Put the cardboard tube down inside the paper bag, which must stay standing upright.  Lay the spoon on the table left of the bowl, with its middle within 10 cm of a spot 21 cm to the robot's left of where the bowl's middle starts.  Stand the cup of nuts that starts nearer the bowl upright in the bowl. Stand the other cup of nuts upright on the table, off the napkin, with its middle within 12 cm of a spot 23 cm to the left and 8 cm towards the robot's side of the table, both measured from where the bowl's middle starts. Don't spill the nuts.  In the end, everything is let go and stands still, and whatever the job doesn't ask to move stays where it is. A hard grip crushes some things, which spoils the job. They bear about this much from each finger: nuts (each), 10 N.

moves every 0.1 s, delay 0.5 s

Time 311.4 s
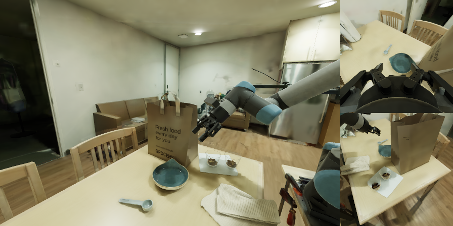C514 R528560385430571492489500599085

hold
hold
R501502503
R506506510500500499500
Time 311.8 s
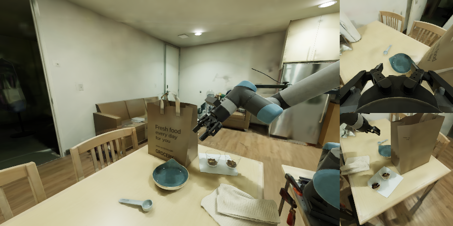C514 R528559385430571492489500599085

R513513522501500497500
R524522535502500496500
R535532547502501494500
R548540557502501492500
R560547563502501491500
R571551566501500491500
R581555566500500492500
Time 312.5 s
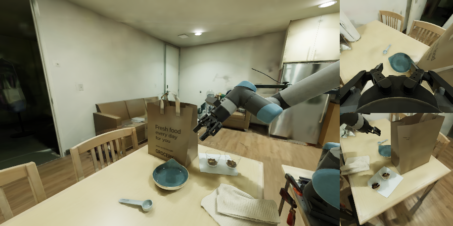C514 R529560387430571493489499599085

R589556561499500493500
R595555555498499495500
R598553546497499497500
R599550536496499499500
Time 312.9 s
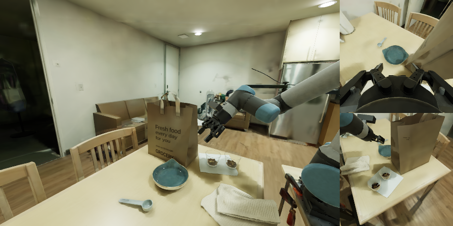C514 R537567398434575495490498599085

R596546526496499502500
R591541517496499504500
R584536509497499507500
R575530503498500508500
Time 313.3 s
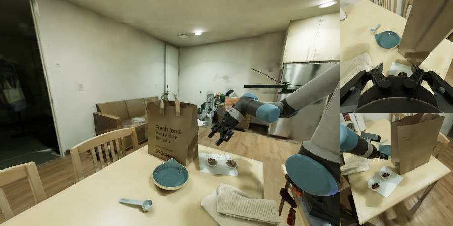C514 R560581416440580495489498599085

R566525498499500509500
R556520495500500510500
R545515494500501509500
R535511494500501508500
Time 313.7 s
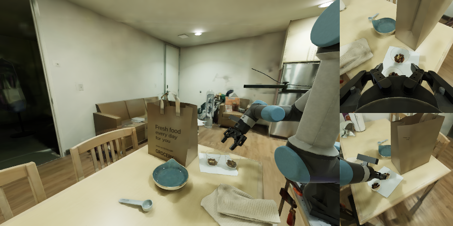C514 R583592423440579492488501599085

R524508495500501506500
R515505496500500504500
R509503497
R504502498
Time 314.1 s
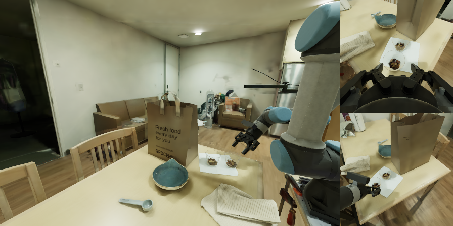C514 R599599424434575491488501599085

R502502498
R501501499
hold
hold
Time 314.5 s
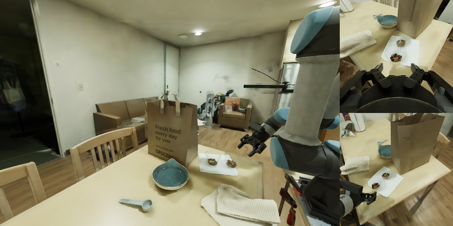C514 R606601423431571492489500599085

hold
hold
hold
hold
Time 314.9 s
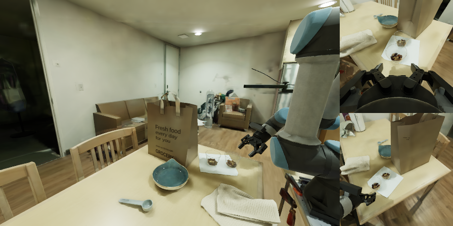C514 R607601422430571492488500599085

R495504499
R491508498
R487512498
R484515498
R483516498
R485513498
R485514498
R484514498
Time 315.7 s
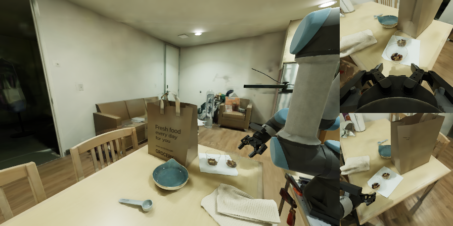C514 R606602422430571491488500599085

R483515498
R482516498
R482517498
R482517498
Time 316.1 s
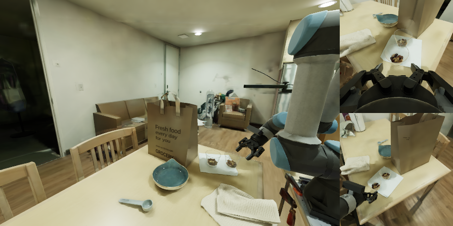C514 R603605422430571491488500599085

R482517498
R483516498
R486513499
R488510499
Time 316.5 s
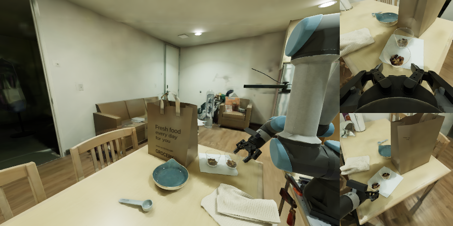C514 R599609421430571491488500599085

R492506499500500500494
R494503500500500500494
R497496500500500500494
R498490500
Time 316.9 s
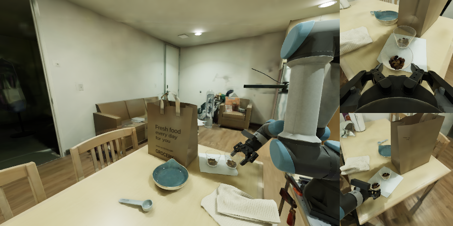C514 R595613421430571491488500599085

R498475499
R498461499
R488449485501493500500
R478442470501486500500
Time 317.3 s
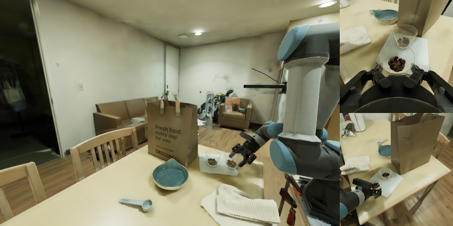C514 R593615420430571491488501599083

R468440455501478500500
R462440444501473500500
R469455454501478500500
R467455451501476500500
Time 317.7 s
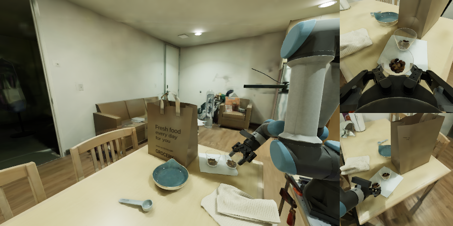C514 R593611420430571491488501599079

R466455449501475500500
R462451443501472500500
R458447438501470500500
R467458451501476500500
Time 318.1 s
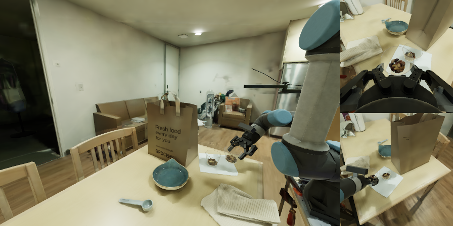C514 R586597411432570481474501597079

R466457450501476500500
R466456448501475500500
R462452444501473500500
R460448439501470500500
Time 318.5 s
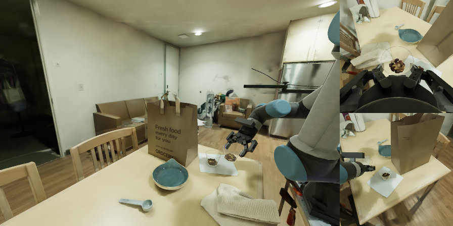C514 R578587398437570467455501589079

R468459452501477501500
R478471466501484501500
R487482481501491501500
R493490490501495500500
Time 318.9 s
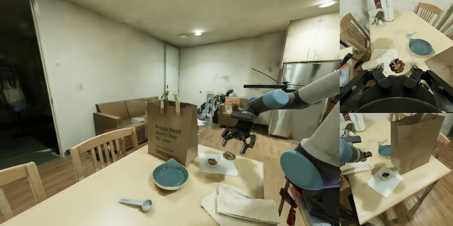C514 R569577386445570455437501578079

R496494496
R498496498
R499497500
hold
